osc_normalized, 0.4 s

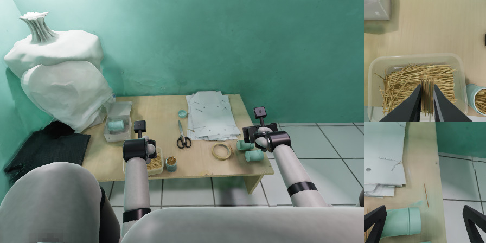R 594 -271 121, 75 -12 -65, 2 -98 20, 89. L 488 212 121, 57 6 -82, 12 -99 1, 14. Base. Camera 64 62 733, 69 0 -72, 0 -100 0

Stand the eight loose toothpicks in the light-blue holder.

[0.000, 0.000, 0.000, 0.000, 0.000, 0.000, -0.98, -0.031, -0.015, 0.061, 0.034, -0.390, -0.110, 0.73, 0.000, 0.000, 0.000]
